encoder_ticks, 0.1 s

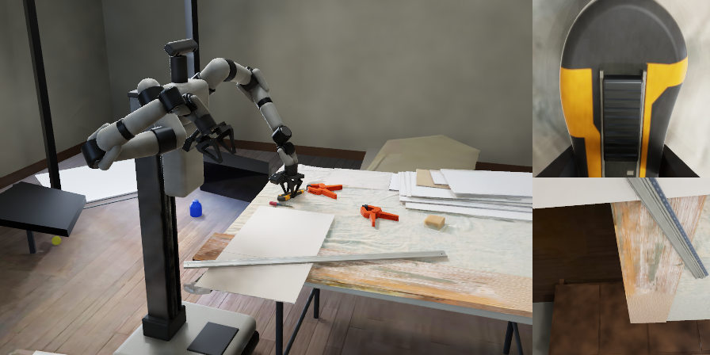R joints 52 76 112 -141 15 -68 -86, 280 -259 352, 58 0 -81, 3 100 2, 89. L joints -42 74 -76 -107 -25 7 -47, 308 304 17, 0 -1 -100, -92 40 0, 35. Camera 925 -1648 836, -33 88 -34, 94 35 0
2634,2908,3326,447,2223,1275,1074,89,1575,2888,1184,832,1760,2128,1519,35

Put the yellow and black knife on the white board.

2640,2904,3279,461,2217,1334,1108,89,1555,2907,1179,805,1771,2136,1499,0
